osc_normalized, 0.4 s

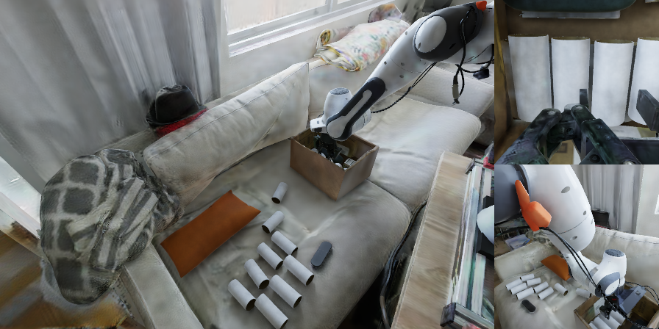R 533 -317 274, 0 -1 -100, -97 24 -1, 52. Camera 275 543 1071, 47 -54 -70, -79 -61 -6

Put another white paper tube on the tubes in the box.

[-0.006, 0.349, 0.521, 0.004, -0.025, 0.046, -0.63]
